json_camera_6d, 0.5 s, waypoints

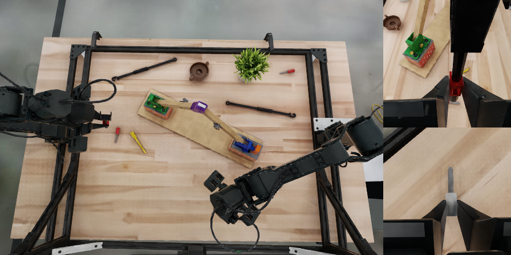R 104 251 831, -28 50 82, -73 -67 15, 13. L -258 -14 741, 67 15 73, 2 98 -22, 14. Camera 913, 0 -23 -97
{"right": {"position": [0.104, 0.251, 0.831], "rotation": [-0.621, 0.557, -0.551, -0.731, -0.665, 0.151], "gripper": 0.013}, "left": {"position": [-0.258, -0.014, 0.741], "rotation": [0.744, -0.165, -0.647, 0.025, 0.975, -0.220], "gripper": 0.014}}

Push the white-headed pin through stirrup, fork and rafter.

{"right": {"position": [0.162, 0.182, 0.757], "rotation": [-0.545, 0.574, -0.611, -0.765, -0.639, 0.083], "gripper": 0.000}, "left": {"position": [-0.185, -0.030, 0.744], "rotation": [0.789, -0.347, -0.507, 0.318, 0.937, -0.146], "gripper": 0.000}}
